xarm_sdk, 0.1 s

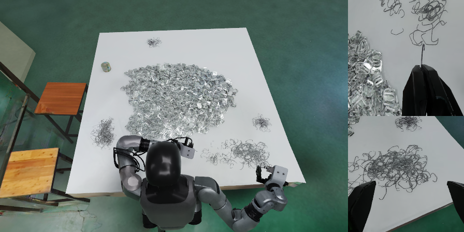R 81 -442 167, 78 -25 -58, -34 -94 -4, 82. L 216 -116 82, 16 -73 -66, -83 26 -49, 1. Camera -121 -19 1038, 49 -1 -87, -2 -100 0
right.set_servo_cartesian([81.3, -442.3, 167.4, -175.7, -54.7, -23.4])
right.set_gripper_position(850)
left.set_servo_cartesian([216.3, -115.9, 82.0, -143.8, -34.6, -130.2])
left.set_gripper_position(11)

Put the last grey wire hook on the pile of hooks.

right.set_servo_cartesian([81.2, -442.3, 167.3, -175.7, -54.7, -23.4])
left.set_servo_cartesian([217.1, -184.2, 81.7, -139.5, -33.5, -137.5])
left.set_gripper_position(0)
